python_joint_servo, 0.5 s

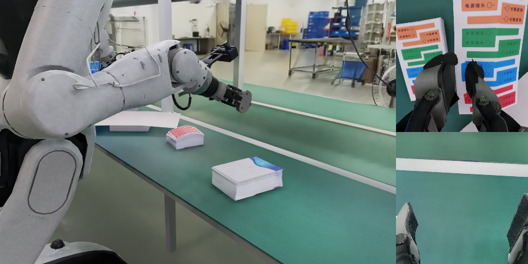R joints -114 -71 87 -135 -79 12 39, 384 -236 169, 88 6 -47, 7 -100 1, 100. L joints 98 -60 -103 -117 57 6 -71, 384 399 118, 53 4 -85, 6 -100 0, 8. Camera -267 -864 370, 60 73 -31, 77 -64 0
right.servo_j([-1.990, -1.237, 1.519, -2.352, -1.375, 0.208, 0.673])
right.gripper.move(0.100)
left.servo_j([1.704, -1.050, -1.795, -2.038, 0.991, 0.100, -1.240])
left.gripper.move(0.008)

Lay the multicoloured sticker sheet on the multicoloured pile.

left.servo_j([1.777, -1.016, -1.888, -1.903, 0.923, 0.072, -1.138])
left.gripper.move(0.000)
